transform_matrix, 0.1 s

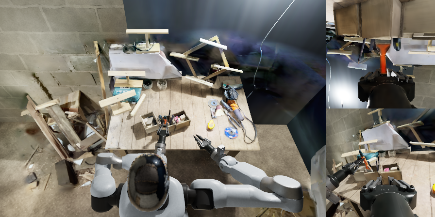R 427 -272 190, 79 52 -32, 48 -85 -21, 21. L 551 -60 193, 98 -16 14, 16 99 -3, 21. Camera -146 -48 1369, 56 0 -83, 0 -100 0
right matrix: 0.379 0.480 0.791 0.427 -0.015 -0.852 0.524 -0.272 0.925 -0.211 -0.316 0.190; gripper: 0.021
left matrix: 0.130 0.164 0.978 0.551 -0.055 0.986 -0.159 -0.060 -0.990 -0.033 0.137 0.193; gripper: 0.021

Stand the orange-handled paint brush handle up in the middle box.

right matrix: 0.379 0.479 0.792 0.427 -0.016 -0.852 0.523 -0.272 0.925 -0.211 -0.315 0.190
left matrix: 0.128 0.161 0.979 0.553 -0.056 0.986 -0.155 -0.060 -0.990 -0.035 0.135 0.183; gripper: 0.005
